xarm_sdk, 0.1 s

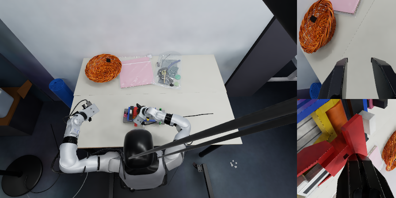R 339 32 107, 44 51 -74, 31 68 66, 0. L 315 275 233, 75 -31 -58, -65 -50 -58, 25. Camera -104 -33 1046, 49 -1 -87, -5 -100 -2
right.set_servo_cartesian([339.5, 32.4, 107.3, 138.2, 8.3, 148.3])
right.set_gripper_position(0)
left.set_servo_cartesian([315.5, 275.4, 232.8, -135.1, -35.1, -82.3])
left.set_gripper_position(260)

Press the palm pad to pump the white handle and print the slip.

right.set_servo_cartesian([337.3, 34.4, 105.2, 138.6, 8.7, 148.8])
left.set_servo_cartesian([315.4, 275.3, 232.8, -135.0, -35.1, -82.3])
left.set_gripper_position(269)
